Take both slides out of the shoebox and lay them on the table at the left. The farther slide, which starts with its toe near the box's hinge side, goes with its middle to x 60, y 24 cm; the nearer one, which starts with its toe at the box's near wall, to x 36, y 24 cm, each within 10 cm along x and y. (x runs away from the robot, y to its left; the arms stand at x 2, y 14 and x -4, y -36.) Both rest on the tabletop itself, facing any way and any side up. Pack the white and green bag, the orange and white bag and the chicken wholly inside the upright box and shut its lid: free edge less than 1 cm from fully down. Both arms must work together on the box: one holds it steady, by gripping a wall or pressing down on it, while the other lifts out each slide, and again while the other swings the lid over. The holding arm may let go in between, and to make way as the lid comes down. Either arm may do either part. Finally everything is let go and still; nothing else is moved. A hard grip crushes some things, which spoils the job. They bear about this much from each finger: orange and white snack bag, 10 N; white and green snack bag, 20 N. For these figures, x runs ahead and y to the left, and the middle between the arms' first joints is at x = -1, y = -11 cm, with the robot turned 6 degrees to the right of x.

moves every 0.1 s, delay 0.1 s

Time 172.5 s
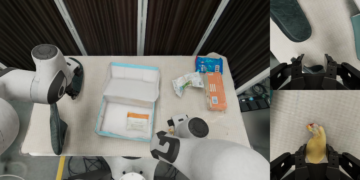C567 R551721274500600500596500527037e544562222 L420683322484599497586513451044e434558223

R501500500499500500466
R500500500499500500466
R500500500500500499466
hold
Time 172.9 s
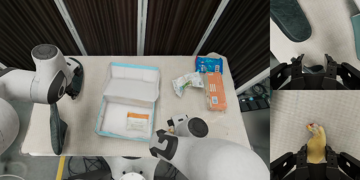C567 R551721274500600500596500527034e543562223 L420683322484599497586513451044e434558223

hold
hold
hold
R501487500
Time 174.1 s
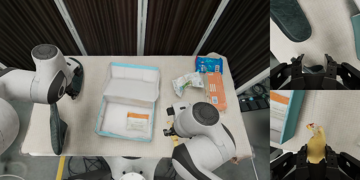C567 R540687280498600501599502517034e581562190 L420683322484599497586513451044e434558223

R434512531498514499490
R443502535500514500490
R443494532499514501490
R453514524499511500490
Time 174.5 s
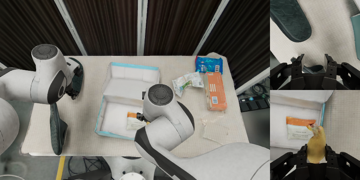C567 R514687293501600500600499495034e561558208 L420683322484599497586513451044e434558223

R463533520500508500490
R484547510500505501490
R496549505
R501540501
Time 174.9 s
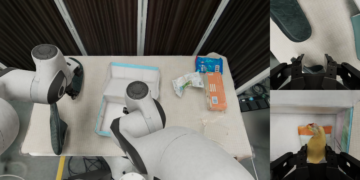C567 R502702299501600499599499484034e537562219 L420683322484599497586513451044e434558223

R499531502
R497520502
R498516503
R500509502500500500522
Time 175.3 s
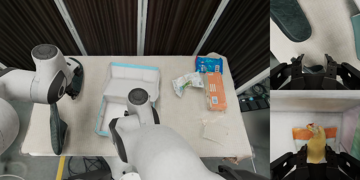C567 R502714299501600499599499484034e526567224 L420683322484599497586513451044e434558223

R499503502500499500522
R499500501501500500522
R499500501500500500515
R500500500500500500505e504499503
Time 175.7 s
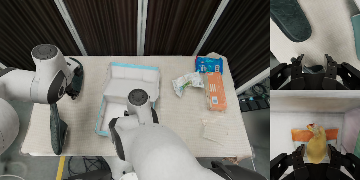C567 R502716299501600500599499485053e525568226 L420683322484599497586513451044e434558223

Re504499503
hold
hold
hold
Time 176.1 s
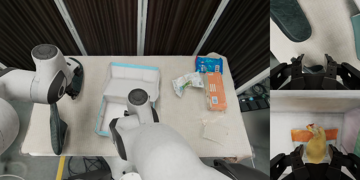C567 R502716299501600499599499485056e526568226 L420683322484599497586513451044e434558223

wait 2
R500488501
R500475501
R500454499
R501443498
R520454512500509500529
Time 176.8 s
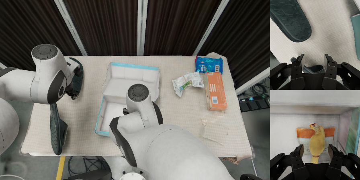C567 R502703300500600500599500485056e534563221 L420683322484599497586513451044e434558223

R538471526500517499529
R552493538500521498525
R548498538499523499516
R547501539499524500507
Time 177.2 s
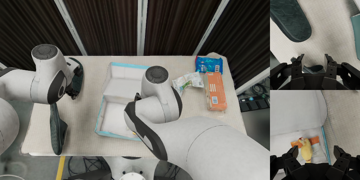C567 R518692311500600500591500459082e544561219 L420683322484599497586513451044e434558223

R550501540499524499500
R548500539500523499500
R547500539500523500500e491513527
R548501539500523500500e494515530
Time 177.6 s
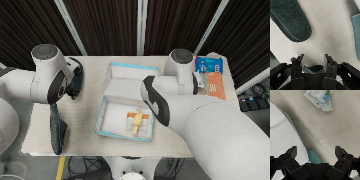C567 R539692327500600500570500429085e539565228 L420683322484599497586513451044e434558223

R550500539499524500500
R547500540499524500500
R545500541499523500500
R543511536499520500500
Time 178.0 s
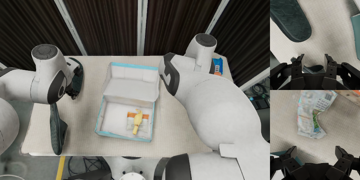C567 R561692343500600500540500408085e537573241 L420683322484599497586513451044e434558223

R538520531499518501500
R518528517500510500500
R503527507
R494513501
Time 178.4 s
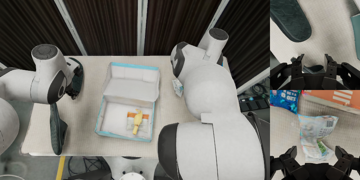C567 R574701353500600499520499402085e537583254 L420683322484599497586513451044e434558223

R499503501
R502497501
hold
hold
